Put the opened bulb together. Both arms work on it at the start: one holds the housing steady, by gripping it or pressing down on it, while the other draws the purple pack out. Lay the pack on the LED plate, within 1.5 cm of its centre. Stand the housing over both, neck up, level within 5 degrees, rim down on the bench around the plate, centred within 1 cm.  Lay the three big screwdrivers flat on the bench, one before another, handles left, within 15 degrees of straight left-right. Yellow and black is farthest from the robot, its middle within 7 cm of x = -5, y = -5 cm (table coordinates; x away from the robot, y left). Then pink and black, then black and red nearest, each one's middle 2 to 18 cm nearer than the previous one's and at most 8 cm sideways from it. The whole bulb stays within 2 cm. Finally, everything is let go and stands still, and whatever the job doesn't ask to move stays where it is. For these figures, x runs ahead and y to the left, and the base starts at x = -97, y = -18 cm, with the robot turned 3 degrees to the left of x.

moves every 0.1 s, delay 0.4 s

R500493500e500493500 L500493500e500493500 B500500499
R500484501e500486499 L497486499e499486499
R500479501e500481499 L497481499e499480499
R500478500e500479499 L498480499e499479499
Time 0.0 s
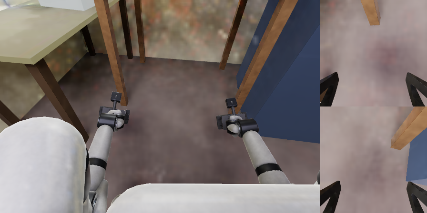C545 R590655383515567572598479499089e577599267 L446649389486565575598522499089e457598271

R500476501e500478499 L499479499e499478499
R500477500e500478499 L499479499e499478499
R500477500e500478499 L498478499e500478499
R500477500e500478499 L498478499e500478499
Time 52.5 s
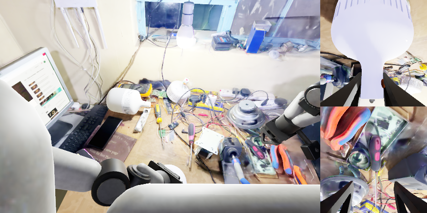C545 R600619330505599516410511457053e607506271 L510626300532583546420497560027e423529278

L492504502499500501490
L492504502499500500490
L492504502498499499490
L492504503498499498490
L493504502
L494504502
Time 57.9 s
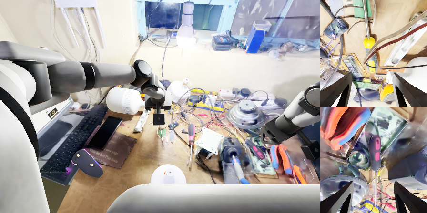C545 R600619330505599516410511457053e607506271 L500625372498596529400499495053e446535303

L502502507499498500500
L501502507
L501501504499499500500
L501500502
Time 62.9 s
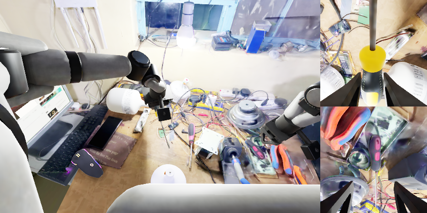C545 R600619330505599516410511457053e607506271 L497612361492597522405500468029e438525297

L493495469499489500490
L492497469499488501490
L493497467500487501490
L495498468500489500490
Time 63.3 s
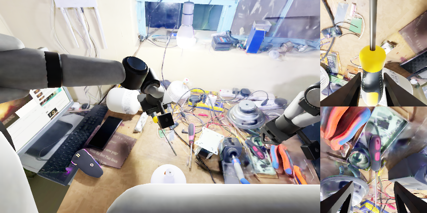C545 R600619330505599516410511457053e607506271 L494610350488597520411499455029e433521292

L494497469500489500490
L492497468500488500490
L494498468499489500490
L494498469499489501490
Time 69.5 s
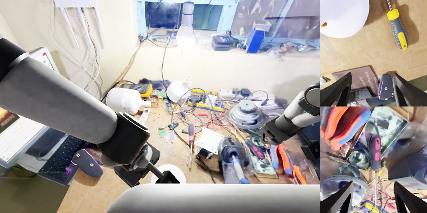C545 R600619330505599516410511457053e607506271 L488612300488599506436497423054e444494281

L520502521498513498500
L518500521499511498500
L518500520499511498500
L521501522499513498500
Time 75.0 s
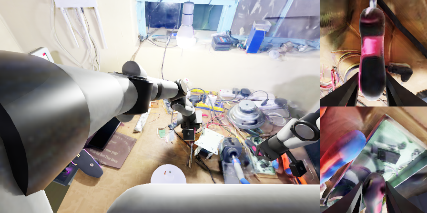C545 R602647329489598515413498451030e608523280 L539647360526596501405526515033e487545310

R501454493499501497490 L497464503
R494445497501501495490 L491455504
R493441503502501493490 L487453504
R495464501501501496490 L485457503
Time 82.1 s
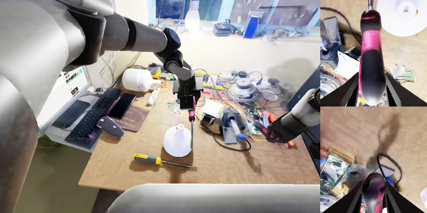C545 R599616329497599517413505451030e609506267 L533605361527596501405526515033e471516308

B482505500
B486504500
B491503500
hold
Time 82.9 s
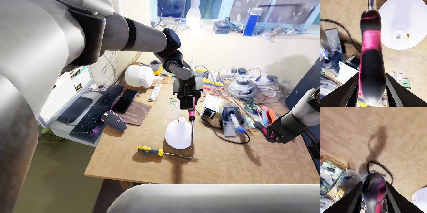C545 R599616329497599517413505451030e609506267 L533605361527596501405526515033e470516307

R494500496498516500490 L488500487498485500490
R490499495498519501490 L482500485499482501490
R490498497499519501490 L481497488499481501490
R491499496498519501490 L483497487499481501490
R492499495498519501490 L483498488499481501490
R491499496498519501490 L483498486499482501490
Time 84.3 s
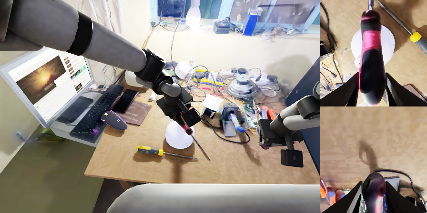C545 R591617323505600508402503522030e611506264 L517606343520598510418522448033e453502295

R491500494498519501490 L485499486499482500490
R493501493498519501490 L485499486499482501490
R492501492497520501490 L485499486499481501490
R492501492497520501490 L486500487500482500490
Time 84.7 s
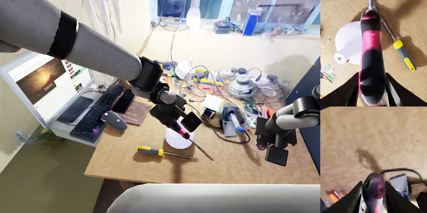C545 R587617322506600504412503548030e611506262 L510607337515598511434519427033e449499291

R492500493498519500490 L486502486500482500490
R492500493498519500490 L484507485499481501490
R491501493497520501490 L485511484498482501490
R493501493497518501490 L489522487499486500490
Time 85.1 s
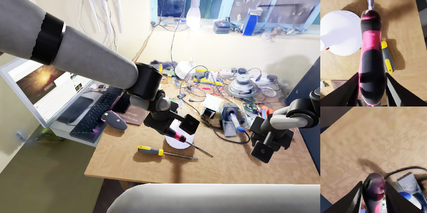C545 R583617319506600500431504572030e612506261 L504607330510599513458516411033e445499288

R493500495498516500490 L492531491499489500490
R494498498499512500490 L494530492499492500490
R494498498499511501490 L497531497500496500490
R493499498499512501490 L500534501
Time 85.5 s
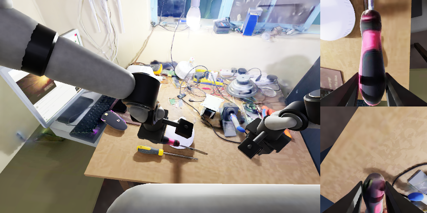C545 R580618316505600495452506588030e612507261 L498613324506599513480514403033e443504289

R492499498499513501490 L500538502
R495499500499508501490 L500523500
R495499500500508501490 L502523500
R494499500500511500490 L501526504
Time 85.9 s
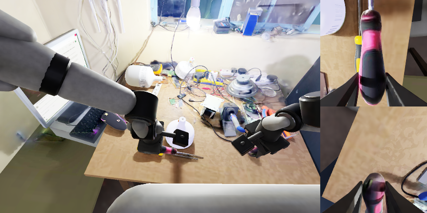C545 R579618315504600493466508594030e612507262 L497624323506599513486513402033e442512293

R492499499499511501490 L502530501
R493499500500507501490 L503521501
R494499500500507500490 L503516502
R494499499499508500490 L502515503
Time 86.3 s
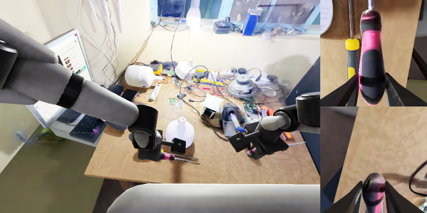C545 R578618313503600491480509598030e613508262 L496635322505599512486513402033e443521297

R493499500500508501490 L501513503
R494499501501506501490 L501511502
R496499500500505501490 L501509502
R496499501500505500490 L501509501
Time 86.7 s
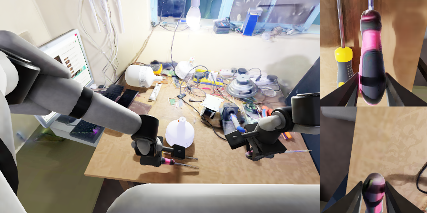C545 R576618313501599489493511599030e613509264 L496643322506599512486513402033e445528300

R497498502500503500490 L501506501
R494499500500507501490 L501503501
R492499499499512501490 L501501502
R492499498499512501490 L500501502
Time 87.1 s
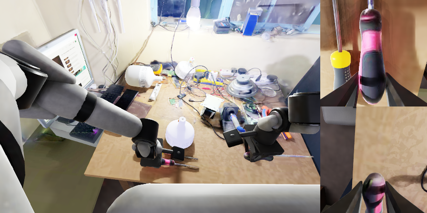C545 R575618312500599489499511599030e613510264 L496646322506599512486513402033e445530300

R494500499500506501490 L500501502501500500514
R497500500 L500500502501500500513
L500500502501500500512
R499498501
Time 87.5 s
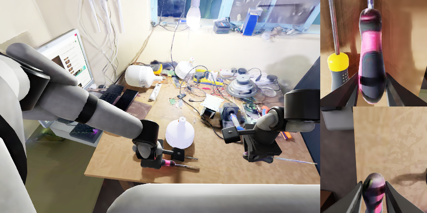C545 R573618311498599488513512598030e613511266 L497647322506599512486513402033e446531301

R499498501
R499499501
hold
R500499502
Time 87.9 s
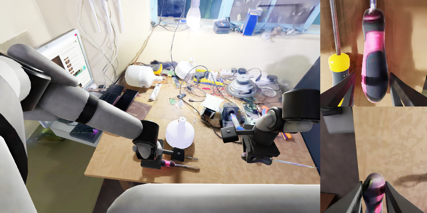C545 R572618311497599488513512598030e613511266 L497647323506599513486514402045e446532301

hold
hold
hold
hold
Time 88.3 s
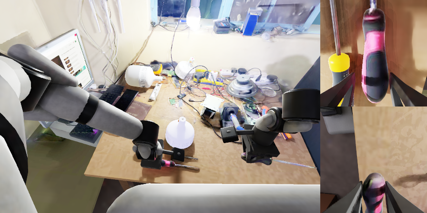C545 R572618311497599488513512598030e613511266 L497647323506599513486514402045e446532301

L498484500
L496469501
L494460502
L493474501
R486500499 L483483503497498499500
R471500498 L473485504495498497500
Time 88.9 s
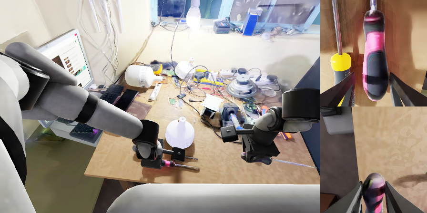C545 R572618312497599488513512598030e613511266 L498642323507599514485515402045e445529300

R460500496 L465481510497498498500
R472501496 L477487507
R476501497 L478491506498498498500
R472501497 L472491506496498496500
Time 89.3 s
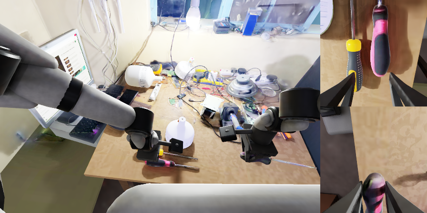C545 R566618312498599489515511598030e612513270 L490633325509599511487512402045e440518294

R462501496 L460489511497497497500
R472501494 L471491509
R475501496e487510519 L475492506498498498500
R472501498499500499490e484514523 L472491506496499497500
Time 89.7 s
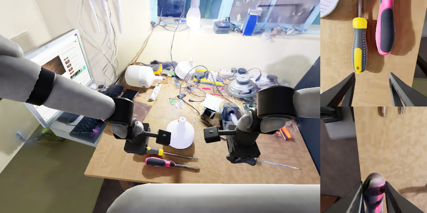C545 R557618312498599489515511598030e610518277 L483629328513599508488509401045e436513289

R462500499 L463489511497498497500
R473501498 L472491509498498498500
R476503495 L476492506497498498500
R473502497 L474490509497498497500
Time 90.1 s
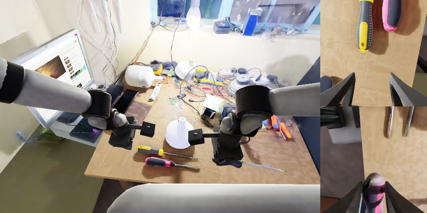C545 R545619310498599488514512598030e606524285 L472626332517598505490507401045e432510283

R463501498e474516522 L467487513498498496500
R474502494e478502516 L474492506498498498500
R477503498 L476493505497498498500
R473503500 L473492506496499496500
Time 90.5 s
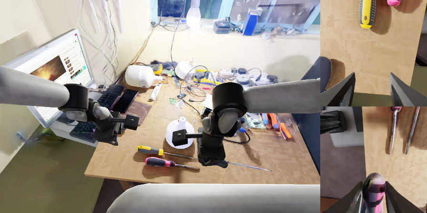C545 R532619310498599488514512598030e598532294 L458622337520598503493504400045e429508278

R464505497e468510518 L467489512497498496500
R473503495e473494513 L475493506497498498500
R476507500 L491498499
R473513502 L502500496
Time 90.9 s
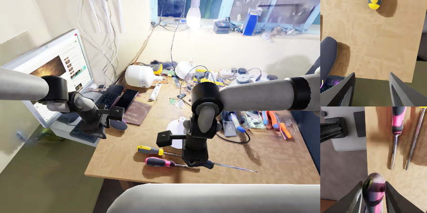C545 R521621309498599488514512598030e589536301 L447619341524597500495502400045e427509276

R470518498e466503511 L503499498
R478511494e473490508 L503498498
R486508501 L503499498
R488510503 L502499498
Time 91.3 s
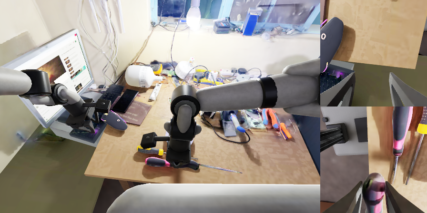C545 R510625309498599488514512598030e579538305 L441618342524597500498500400045e427509276

R491514500 L503498499
R491512497e485497502 L502499499
R493510500e486492502 L502499500
R495506501
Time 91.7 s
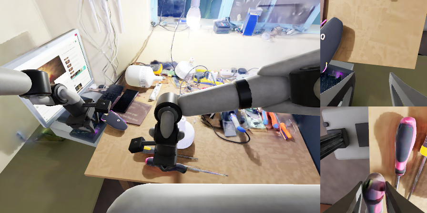C545 R504629309498599487513513598030e571539308 L441618342525597499497500400045e427509276

R494504501
R495506499
R496507498
R496507497
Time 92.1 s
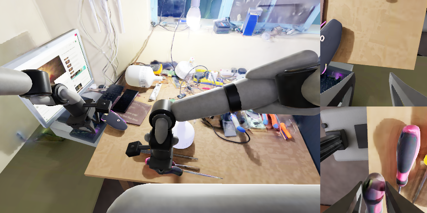C545 R502633309498599489513512598030e567540308 L442618342525597499497500400045e427509276

R497505499e493496501
R499503500e494494501
hold
hold
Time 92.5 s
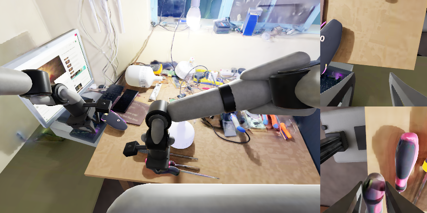C545 R500634309498599488513512598030e565541309 L442618342525597499497499400045e427509276

hold
hold
hold
hold
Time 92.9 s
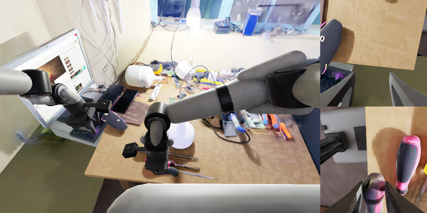C545 R500635309498599488513512598030e563540309 L442618342525597499497499400045e427509276

hold
hold
R507509500
R512516500
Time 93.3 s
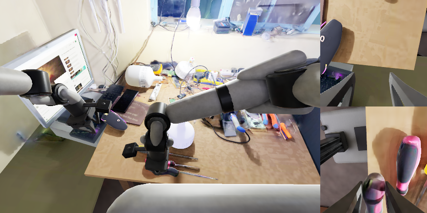C545 R500636308498599488513513598030e564541309 L442618342525597499497499400045e427509276

R513516502
R510514502
R506513502
R505512501
R505510501
R502508501
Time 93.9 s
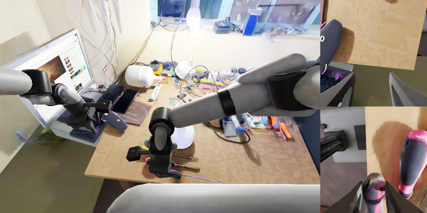C545 R503640308498599488512513598030e564542308 L442618342525597499497499400045e427509276

R501508501
R501509500
R501508500
R499506499e496500500
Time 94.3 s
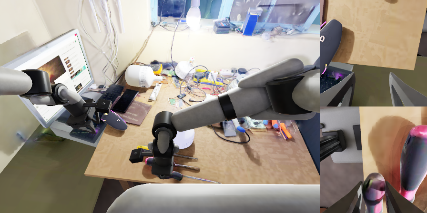C545 R504645309498599488513513598030e565544308 L442618342525597499497499400045e427509276

R499503500
hold
R500500501500501500514
R500501501500501500512
